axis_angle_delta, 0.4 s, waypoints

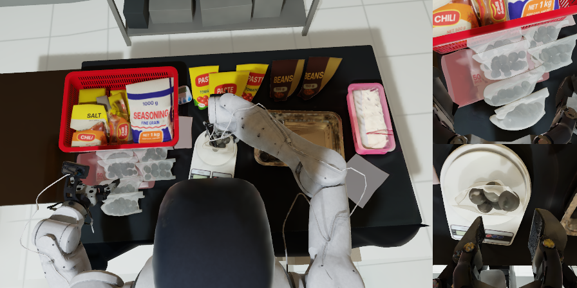R 494 -60 112, 5 0 -100, 1 -100 0, 55. L 355 349 195, 79 -22 -57, -25 -97 3, 120. Camera 75 -24 1262, 32 0 -95, -5 -100 -2

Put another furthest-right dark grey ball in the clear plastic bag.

right position: 0.2 -8.9 2.1; rotation: -0.17 -0.89 -0.43 1.0; gripper: 5.5
